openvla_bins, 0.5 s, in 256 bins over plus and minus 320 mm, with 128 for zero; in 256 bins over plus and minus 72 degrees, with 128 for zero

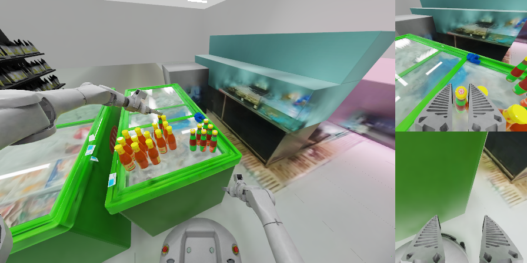R 241 411 823, -2 37 93, 100 0 2, 119. L -287 -138 840, 45 10 89, 81 38 -45, 44. Base. Camera 761, 0 -77 -64

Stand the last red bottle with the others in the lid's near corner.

128 128 128 128 128 128 252 127 136 135 128 128 128 89 128 128 128
